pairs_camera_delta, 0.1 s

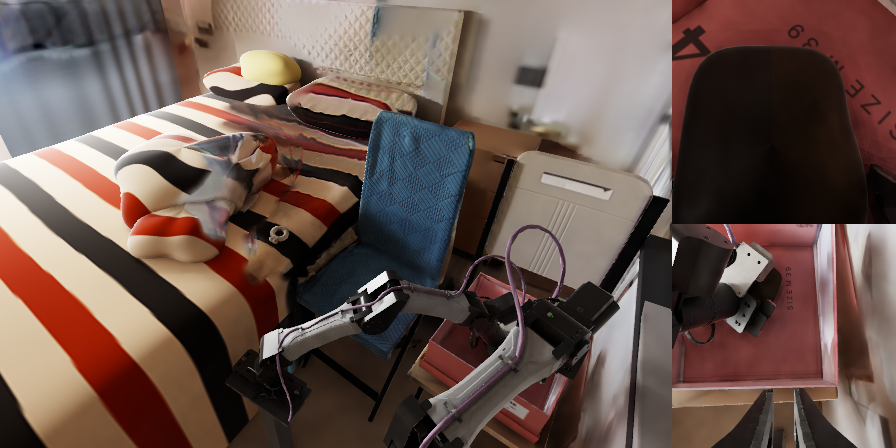R 405 243 688, 39 37 84, 75 41 -52, 10. L 471 349 987, 59 59 55, 14 60 -79, 89. Camera 911, 0 -80 -60

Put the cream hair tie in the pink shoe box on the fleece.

R: position x=+0 y=+0 z=+0 grip=-1 | L: position x=-16 y=-68 z=-56 rotation rx=-0.1 ry=+1.0 rz=-3.2 grip=+1
